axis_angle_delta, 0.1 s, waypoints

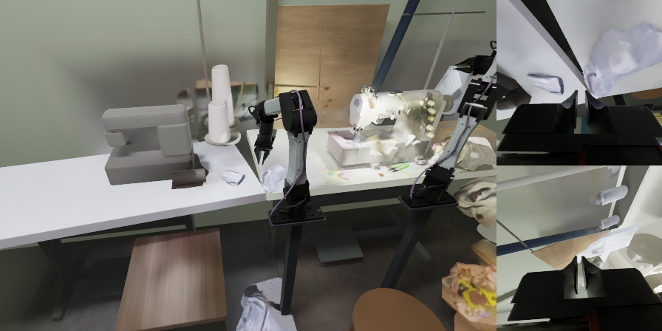R 374 -534 417, 93 8 -36, -37 10 -93, 9. L 284 358 77, 11 5 -99, -42 -90 -9, 15. Camera -737 562 767, 82 -12 -57, -15 -99 -1

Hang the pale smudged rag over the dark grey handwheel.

right position: -5.4 2.4 -2.9; rotation: -0.20 0.98 0.05 9.9; gripper: 0.0
left position: -3.1 4.9 -0.9; rotation: 0.81 0.31 -0.49 14.6; gripper: 2.6
